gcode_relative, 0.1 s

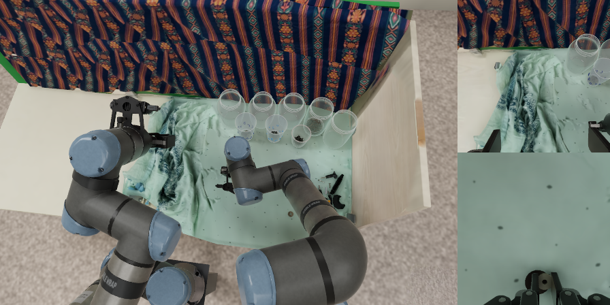R 399 69 16, 0 0 -100, 1 100 0, 16. L 373 287 423, 48 2 -88, 2 -100 -2, 87. Camera 69 0 1186, 34 10 -93, 12 -99 -6

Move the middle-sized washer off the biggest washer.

T1 G91 G1 X-0.9 Y-1.0 Z5.3 A0.0 B0.0 C0.0 S0.2
